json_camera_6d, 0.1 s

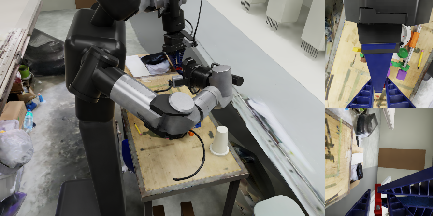R 64 -172 1205, -57 -28 77, -15 -89 -44, 24. L 65 -179 1200, 14 89 44, -80 37 -48, 18. Camera 905, 0 -79 -62
{"right": {"position": [0.064, -0.172, 1.205], "rotation": [-0.805, 0.364, -0.468, -0.146, -0.887, -0.438], "gripper": 0.024}, "left": {"position": [0.065, -0.179, 1.200], "rotation": [0.589, 0.280, -0.758, -0.795, 0.366, -0.483], "gripper": 0.018}}

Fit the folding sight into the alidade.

{"right": {"position": [0.064, -0.171, 1.207], "rotation": [-0.805, 0.363, -0.469, -0.149, -0.889, -0.432], "gripper": 0.000}, "left": {"position": [0.065, -0.179, 1.200], "rotation": [0.591, 0.280, -0.757, -0.794, 0.366, -0.485], "gripper": 0.000}}
